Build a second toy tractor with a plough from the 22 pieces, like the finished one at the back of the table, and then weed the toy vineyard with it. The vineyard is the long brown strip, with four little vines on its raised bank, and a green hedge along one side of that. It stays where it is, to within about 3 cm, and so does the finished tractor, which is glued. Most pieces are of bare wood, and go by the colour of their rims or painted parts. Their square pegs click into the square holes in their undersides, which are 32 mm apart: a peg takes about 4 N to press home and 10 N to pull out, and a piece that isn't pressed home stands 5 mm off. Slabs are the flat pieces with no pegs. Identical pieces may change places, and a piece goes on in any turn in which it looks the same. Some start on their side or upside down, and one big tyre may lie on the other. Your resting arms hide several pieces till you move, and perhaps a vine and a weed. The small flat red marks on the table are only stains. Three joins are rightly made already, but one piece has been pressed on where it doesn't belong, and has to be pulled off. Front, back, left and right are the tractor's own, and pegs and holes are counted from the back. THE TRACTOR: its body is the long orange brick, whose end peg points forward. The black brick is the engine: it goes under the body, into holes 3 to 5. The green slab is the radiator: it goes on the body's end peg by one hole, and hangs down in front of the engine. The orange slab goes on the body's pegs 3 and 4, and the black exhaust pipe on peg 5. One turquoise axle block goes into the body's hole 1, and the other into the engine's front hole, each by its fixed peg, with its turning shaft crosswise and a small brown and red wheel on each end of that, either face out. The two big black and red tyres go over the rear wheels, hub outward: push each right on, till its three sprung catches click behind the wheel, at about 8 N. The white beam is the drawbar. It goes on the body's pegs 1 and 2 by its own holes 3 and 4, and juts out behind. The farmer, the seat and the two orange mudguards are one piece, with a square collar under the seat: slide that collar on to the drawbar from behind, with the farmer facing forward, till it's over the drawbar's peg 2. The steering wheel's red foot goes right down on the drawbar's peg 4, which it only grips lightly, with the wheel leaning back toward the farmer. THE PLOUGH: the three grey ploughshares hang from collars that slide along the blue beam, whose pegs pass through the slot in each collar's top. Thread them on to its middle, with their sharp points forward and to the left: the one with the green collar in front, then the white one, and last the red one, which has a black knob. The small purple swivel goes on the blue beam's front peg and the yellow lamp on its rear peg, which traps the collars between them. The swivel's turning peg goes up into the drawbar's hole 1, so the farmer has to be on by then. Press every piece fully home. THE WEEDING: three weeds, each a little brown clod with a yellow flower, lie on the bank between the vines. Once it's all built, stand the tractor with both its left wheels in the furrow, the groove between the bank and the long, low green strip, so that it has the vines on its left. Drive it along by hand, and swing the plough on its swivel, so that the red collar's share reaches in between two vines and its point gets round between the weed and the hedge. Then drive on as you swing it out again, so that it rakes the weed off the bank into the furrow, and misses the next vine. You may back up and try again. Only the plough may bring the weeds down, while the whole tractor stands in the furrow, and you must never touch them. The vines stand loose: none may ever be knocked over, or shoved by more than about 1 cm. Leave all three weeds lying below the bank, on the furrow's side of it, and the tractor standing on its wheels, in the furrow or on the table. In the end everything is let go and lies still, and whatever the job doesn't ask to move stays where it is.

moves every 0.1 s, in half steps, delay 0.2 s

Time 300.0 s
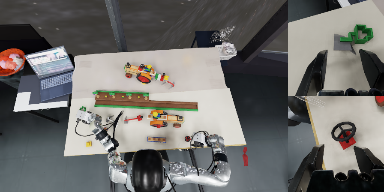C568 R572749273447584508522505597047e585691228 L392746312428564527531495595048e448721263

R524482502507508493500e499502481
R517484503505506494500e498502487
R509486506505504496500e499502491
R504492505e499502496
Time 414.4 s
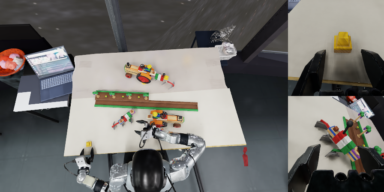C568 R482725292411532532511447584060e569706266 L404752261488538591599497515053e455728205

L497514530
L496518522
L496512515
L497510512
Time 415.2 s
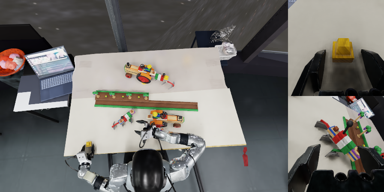C568 R482725292411532532511447584060e569706266 L404754268488538592599497514053e453729208

L498508511
L497506507498502501464
L498504504498502501464
L500502503498500501478
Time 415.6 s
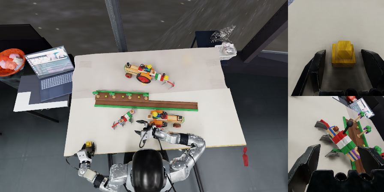C568 R482725292411532532511447584060e569706266 L404756270488538592599497514047e452730209

L501502504500500500488
L501502504500500500488
L501502504499500498488
L500502500
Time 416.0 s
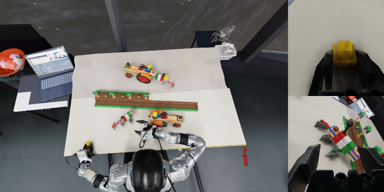C568 R482725292411532532511447584060e569706266 L403756270488538592599498513030e452730209

hold
hold
hold
L500482500
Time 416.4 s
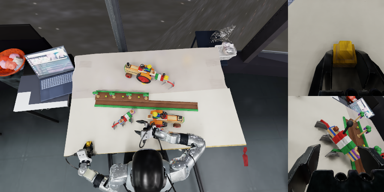C568 R482725292411532532511447584060e569706266 L403756270489538592599498513030e452730209

L500462500
L515440511503510500490
L530426525508518497490
L549434536508528494490
L558444542509532491490
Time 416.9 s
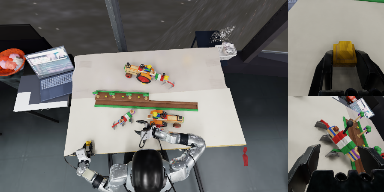C568 R482725292411532532511447584060e569706266 L405750271492539592599497511030e451729208

L554458537507530493490
L558462539508530494490
L562462544508530497490
L561464543508530497490
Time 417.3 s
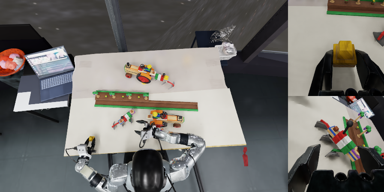C568 R482725292411532532511447584060e569706266 L414741278509536593599493493030e448727209

L563466543506530495490
L566468543508532497490
L569470544506532498490
L571472540504532499490
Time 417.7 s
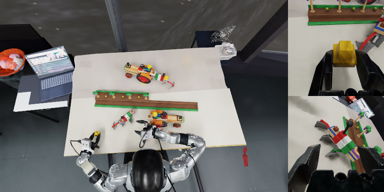C568 R482725292411532532511447584060e569706266 L424736285526533591597491476030e445727211

L574474540506532501490
L574474540506532501490
L575478539506532501490
L577482538504532502490
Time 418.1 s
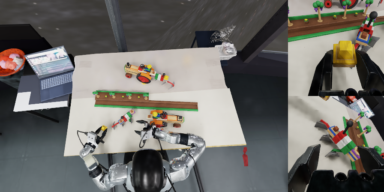C568 R482725292411532532511447584060e569706266 L436731293543531585590492457030e441727217

L575484535504530502490
L568490532502530503490
L560496528501528504490
L545500522500522503490
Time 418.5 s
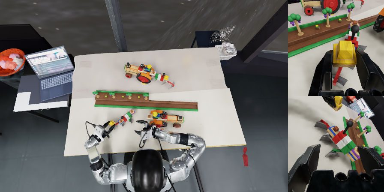C568 R482725292411532532511447584060e569706266 L449728299558530576581494441030e439727224

L533506518498520504490
L526506516496520505490
L519504513498516504490
L511508509500510503490
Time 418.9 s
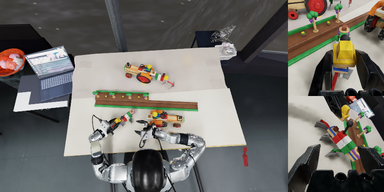C568 R482725292411532532511447584060e569706266 L457729303567533567572495430030e437726229

L505510506
L502510506
L502510506503504500490
L501510504
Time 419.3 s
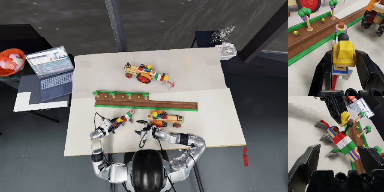C568 R482725292411532532511447584060e569706266 L460731304570535562568494427030e436725232

L501510504
L501502504
L501498504
L500496503
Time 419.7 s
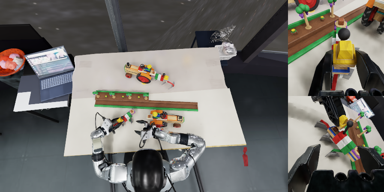C568 R482725292411532532511447584060e569706266 L460734304571536561567494426030e437726232

L500494503
L500494503
L500494503
L498494504
L498496504
L498496504
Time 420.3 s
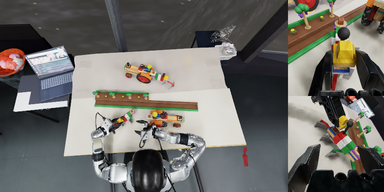C568 R482725292411532532511447584060e569706266 L460734304571535561566494425030e437726232

hold
hold
hold
hold
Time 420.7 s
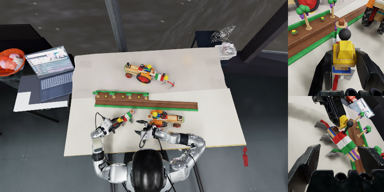C568 R482725292411532532511447584060e569706266 L460734304571535561566495425030e437726232

L500500500500502500490
L499500498498506501490
L499504498
L500508500
L502510499
L502508499
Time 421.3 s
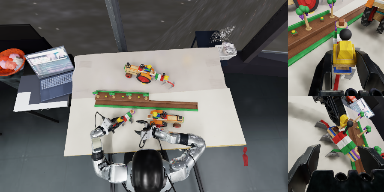C568 R482725292411532532511447584060e569706266 L459734304572535560565495424030e436726233

L503506498
L503504498
L503504498
L502504499
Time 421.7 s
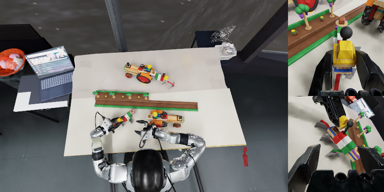C568 R482725292411532532511447584060e569706266 L459734305572535559565495424030e437726233

L502504499
L502504499
hold
hold
hold
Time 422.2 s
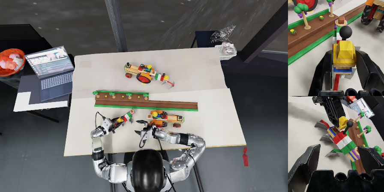C568 R482725292411532532511447584060e569706266 L460735304573535559564495424030e437726233

L499502498
L499504498
L499508498
L500508500
L502508499
L500506500
L500508500
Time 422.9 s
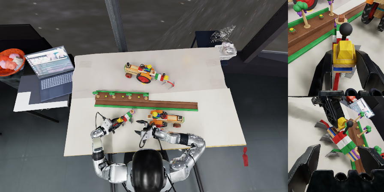C568 R482725292411532532511447584060e569706266 L460736304572535559565495424030e437726232

L500508500
L503508500
L500508500
L500508500
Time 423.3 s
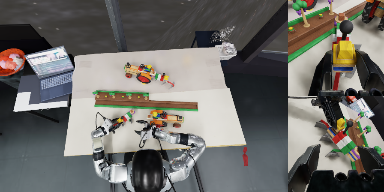C568 R482725292411532532511447584060e569706266 L460737304573535559564495424030e437726232

L500506500
hold
hold
hold
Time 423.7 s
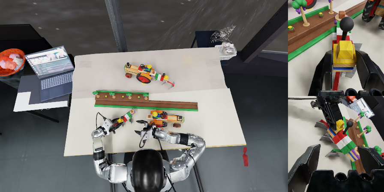C568 R482725292411532532511447584060e569707266 L460738304573535559564495424030e438727232

L500506500
L500512500503502500490
L498522497497500500490
L494532492488496501490
L492540486481494501490
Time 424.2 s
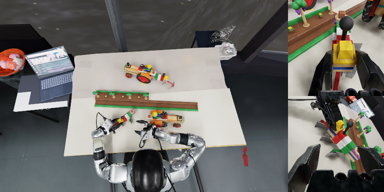C568 R482725292411532532511447584060e569707266 L460738304573534559564497423030e438727232

L491544484480494502490
L489546485478494501490
L488548484477492502490
L491544484480494502490
L491544484480494502490
L491544484480494502490
L489544485480494502490
L496524491488496501490
L499504498498498501490
L501494502501500502490
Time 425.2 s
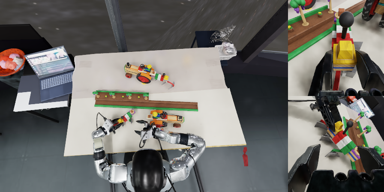C568 R482725292411532532511447584060e569707266 L460739304573534559563497423030e438727232

L502488503504500499490
L501492502
L500494500
L500496500
L500496500
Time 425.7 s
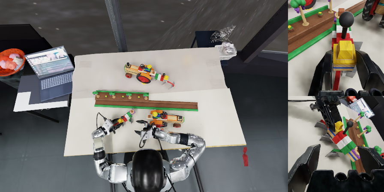C568 R482725292411532532511447584060e569707266 L460739304573534559564497423031e438727232

L498496501
L500496500
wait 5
L500500500500500500523
L500502500500500500523
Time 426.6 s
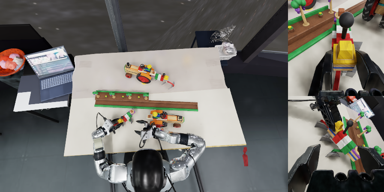C568 R482725292411532532511447584060e569707266 L460739304573534559564497423031e438727232

L500502500500500500516
hold
R507476503499494486500 L505496504497500502500
R512452506498490474500 L510490507494502502500
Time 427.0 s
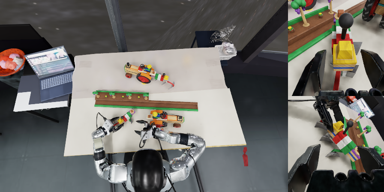C568 R482725292411532532511447584060e569705266 L460739304573534559564497423052e438727232

R519444499496486464493 L517486510492504503500
R525458487491486460493 L518488511492504503500
R534470485488488457500 L517492510492504503500
R537476486488490457500 L517494510492504503500
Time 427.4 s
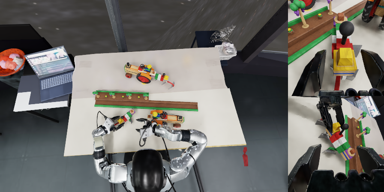C568 R484718292415546526497446584055e568696270 L461737306573537558563496423052e437726234

R543476494488494457500 L515496511492504506500
R547476500485498456500 L515498511490502507500
R551472515481508457500 L513502511490502510500
R552468524476514460500 L513504511488500511500
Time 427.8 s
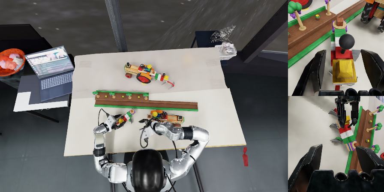C568 R490712289429568517476454585053e567683273 L464736308573541554562494421052e436725238

R555470542474522464500 L510508510488500514500
R556470553472528468500 L508512511489498515500
R560474565477534472500 L504516509487498517500
R560482565481534477500 L503516508490498517500
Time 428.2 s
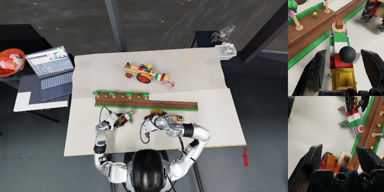C568 R498707292448585510471472592053e563672273 L467736309571548551561492421052e436723242

R548490552488528484500 L501514504492498513500
R541494542492524489500 L501512504494498512500
R537494535493522490500 L499510506497496512500
R535494531494522492500 L497508507497496512500
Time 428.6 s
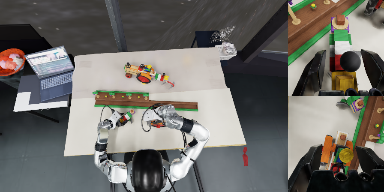C568 R507705301462592507484486598053e560667273 L468739310567557548562492422052e435722245

R530494528495520494500 L496508505497498510500
R522494524496516495500 L496504505499498508500
R519496516496514498500 L495506504499498508500
R517498510494516499500 L495508504500498510500
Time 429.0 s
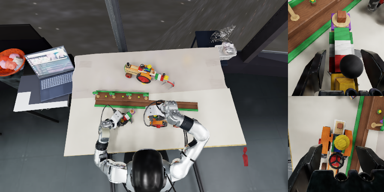C568 R512705305467594506493492599053e560667273 L468741310564561547563494423052e435721246

R516500505493518500500 L498506504499498513500
R518502504490518500500 L498506504499498513500
R517502503488518501500e500488493 L498506504498498511500
R512500503491514501500e500486493 L495506504499498508500
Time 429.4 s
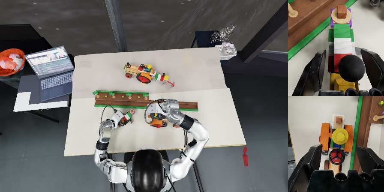C568 R515706306469595504501496600053e560666273 L468742310560565546564495423052e435721247

R508498504497508502500 L496502505502498506500
R504496505 L495498506
R502492506 L496496505
R501494504 L495498504
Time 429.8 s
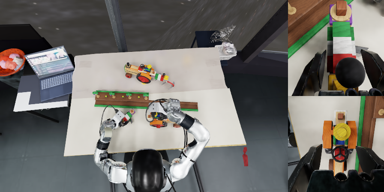C568 R517707305470595501506501600053e560665273 L468744310558567546564497423052e435721247

R501492504 L495498504
R501494504 L497498502
R501496504 L497498502
hold
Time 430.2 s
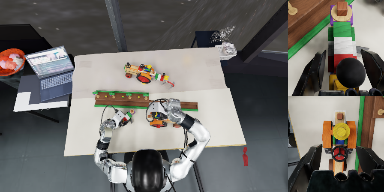C568 R517707306469595502506501600053e560665273 L468744310557568546564498424052e435721247

hold
hold
hold
R493520500 L501498504497498502500
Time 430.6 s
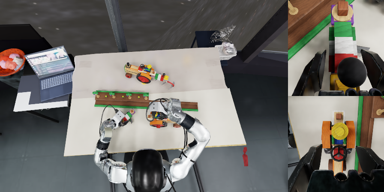C568 R517707306469595502507500600053e560665273 L468744310557568547565498424052e435721248

R487536499 L501496504494496505500
R488534497 L501500502494498505500
R488528497 L500506497494498502500
R488528497 L500506497
R488530497
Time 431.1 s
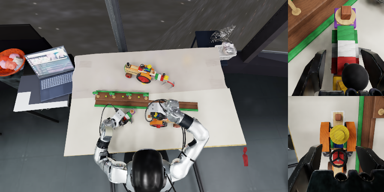C568 R516711307469595503508500600053e560667274 L468742311555570546566498425052e435720250

R489524495
R492514496
R492514496499500498500
R492516496
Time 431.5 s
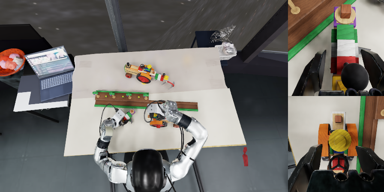C568 R515715307469595503508500600053e559669275 L468743311555570546566498425052e435720250

R492518496
R493518497
R493514497
R495508496500498500464 L500500500500500500471
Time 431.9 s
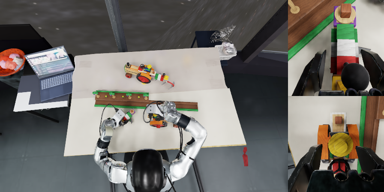C568 R514718307470595503509500600053e559670276 L468743311555570546566497425052e435720250

R496504495500498500464 L500500500500500500471
R496502495498498501478 L500500500500500500483
R498502497498498501486 L500500500500500500487
R498502497498498501487 L500500500500500500487
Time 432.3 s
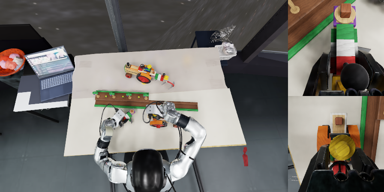C568 R513719307470595503509500600031e558671276 L468743311555570546566497425037e435720250

R498502497498498501487 L500500500500500500487
hold
hold
hold
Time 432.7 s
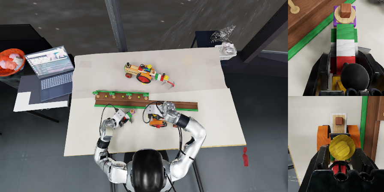C568 R513719307470595503508500600031e558671276 L468743311555570546566497425037e435720250

hold
L500482500
L500462500
L506444505500510503490
L511438509499518506490
L510450510494528509490
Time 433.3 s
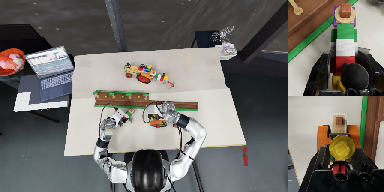C568 R513719307470595503508500600031e558671276 L467739312554571546566498425037e435717252

L505464506491534511490
L494472502490540510490
L486476495490542507490
L481488484491542501490
